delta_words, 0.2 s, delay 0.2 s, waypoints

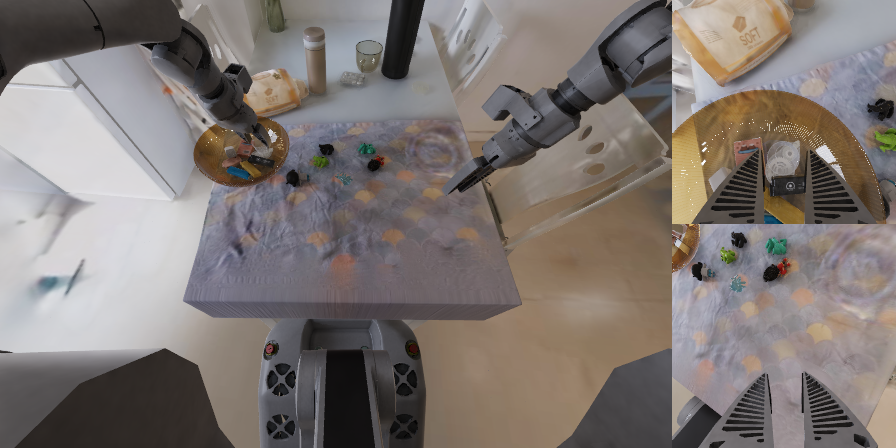R 277 492 386, -35 94 3, 86 31 40, 43. L -227 567 616, 12 93 35, 95 -1 -32, 55. Base. Head 0 60. Camera 633, 0 86 51, 100 0 0

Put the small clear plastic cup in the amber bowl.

R away 1 tipnear 1 L right 1 up 18 near 10 tipaway 0 open 1 B500500500
